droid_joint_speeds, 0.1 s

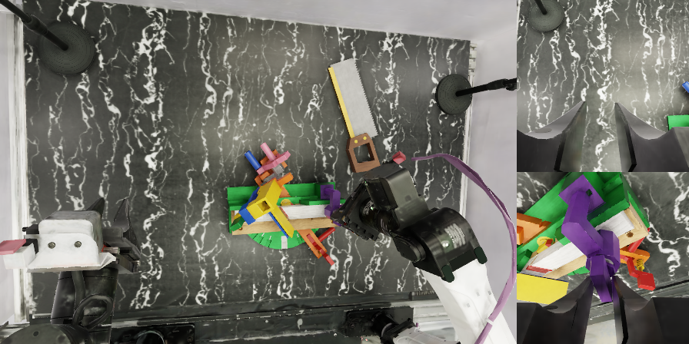R joints 26 116 108 -81 0 58, 326 -113 131, 2 0 -100, -54 -84 -1, 19. L joints 0 75 81 -36 -1 0, 383 304 300, 86 0 -50, 0 -100 0, 27. Camera 458 179 723, -6 -18 -98, 2 -98 18

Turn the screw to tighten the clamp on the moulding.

[0.00, -0.01, 0.01, -0.01, 0.00, 0.00, 0.56, 0.00, 0.00, 0.00, 0.00, 0.00, 0.00, 0.69]
